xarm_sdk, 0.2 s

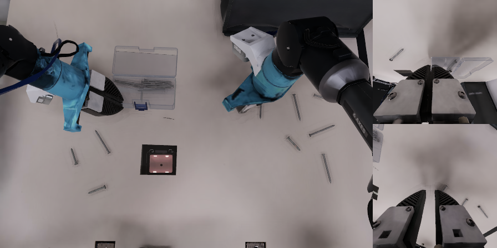R 349 -147 31, 0 14 -99, 49 -86 -13, 20. L 349 122 27, -3 -52 -85, 100 -4 -1, 2. Camera 119 -29 692, 27 1 -96, 0 -100 -1
right.set_servo_cartesian([348.5, -147.3, 30.8, -172.6, -3.9, 29.2])
right.set_gripper_position(183)
left.set_servo_cartesian([349.4, 122.1, 27.4, -179.1, 31.6, 88.1])
left.set_gripper_position(17)

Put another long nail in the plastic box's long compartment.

right.set_servo_cartesian([350.7, -193.7, 36.1, -175.8, -1.5, 19.4])
right.set_gripper_position(192)
left.set_gripper_position(0)
